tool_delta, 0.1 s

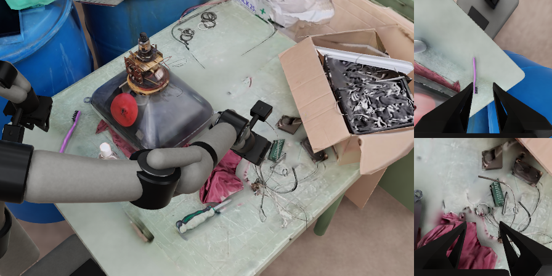R 117 1021 689, 27 89 36, 82 -2 -57, 65. L -428 969 722, 2 100 2, -99 1 17, 37. Camera 1086, 0 82 58, 100 0 0

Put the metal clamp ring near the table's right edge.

R502496501499497508501 L500500500500500500501
